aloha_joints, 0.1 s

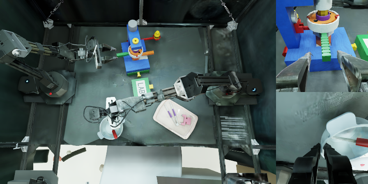R joints 15 54 -54 -2 69 6, -174 155 66, -7 33 -94, -98 -19 1, 4. L joints 41 -6 68 37 -52 -16, 153 138 129, 19 -95 -25, -98 -20 -1, 41. Camera -300 20 983, 27 -1 -96, 1 -100 1
[0.723, -0.100, 1.185, 0.643, -0.910, -0.271, 0.63, 0.269, 0.938, -0.943, -0.032, 1.209, 0.100, 0.06]

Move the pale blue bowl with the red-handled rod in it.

[0.723, -0.100, 1.185, 0.643, -0.910, -0.271, 0.62, 0.266, 0.925, -0.929, -0.034, 1.171, 0.108, 0.00]
